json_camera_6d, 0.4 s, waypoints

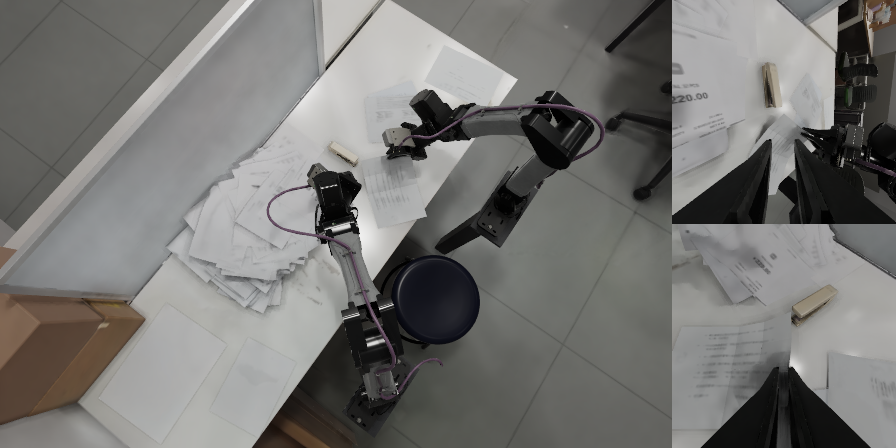R 158 -198 1163, -68 33 66, -25 -94 21, 8. L 28 -120 1077, 19 -58 79, 46 -66 -60, 23. Camera 1166, 0 -21 -98
{"right": {"position": [0.158, -0.198, 1.163], "rotation": [-0.692, 0.027, -0.721, -0.254, -0.945, 0.208], "gripper": 0.008}, "left": {"position": [0.028, -0.120, 1.077], "rotation": [-0.869, -0.475, -0.138, 0.455, -0.661, -0.597], "gripper": 0.023}}

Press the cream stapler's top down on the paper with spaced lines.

{"right": {"position": [0.160, -0.210, 1.109], "rotation": [-0.705, 0.020, -0.709, -0.254, -0.941, 0.225], "gripper": 0.000}, "left": {"position": [0.016, -0.085, 1.035], "rotation": [-0.893, -0.415, -0.172, 0.427, -0.667, -0.611], "gripper": 0.057}}
